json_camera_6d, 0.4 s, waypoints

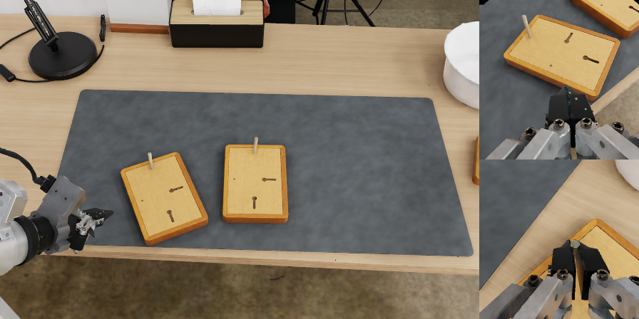R 490 -24 1024, -35 -11 93, 88 -38 29, 6. L -216 90 863, 45 -10 89, 81 47 -36, 0. Camera 841, 0 -61 -79
{"right": {"position": [0.490, -0.024, 1.024], "rotation": [-0.322, -0.918, -0.230, 0.879, -0.381, 0.287], "gripper": 0.006}, "left": {"position": [-0.216, 0.090, 0.863], "rotation": [0.379, -0.877, -0.294, 0.806, 0.469, -0.361], "gripper": 0.000}}

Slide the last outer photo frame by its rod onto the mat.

{"right": {"position": [0.486, -0.030, 1.014], "rotation": [-0.344, -0.913, -0.217, 0.876, -0.396, 0.276], "gripper": 0.000}, "left": {"position": [-0.216, 0.090, 0.863], "rotation": [0.379, -0.877, -0.294, 0.806, 0.469, -0.360], "gripper": 0.000}}
